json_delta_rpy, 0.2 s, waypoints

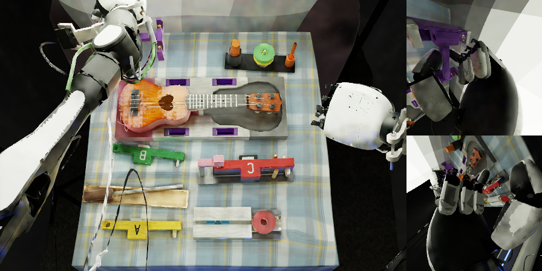R 434 -246 152, 0 0 -100, -50 -87 0, 42, tips 41 108 71, 45 45 84, 26 79 3, 39 82 -12, 57 74 -22. L 657 189 80, -1 -1 -100, 100 7 -1, 13, tips 24 -92 78, 24 -56 82, 19 -76 14, 35 -76 4, 52 -75 -7. Camera 151 -9 869, 34 3 -94, 1 -100 -3

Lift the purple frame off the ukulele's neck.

{"right": {"position": {"x": -0.2, "y": 0.0, "z": -0.1}, "rotation": {"roll": 0.0, "pitch": 0.1, "yaw": 0.0}, "grip": 0.52, "thumb": {"thumb_x": 0.1, "thumb_y": -0.7, "thumb_z": -0.1}, "index": {"index_x": 0.0, "index_y": 0.7, "index_z": -0.2}}, "left": {"position": {"x": -0.4, "y": -4.0, "z": -25.6}, "rotation": {"roll": 0.3, "pitch": 0.0, "yaw": -0.9}, "grip": 0.00}}
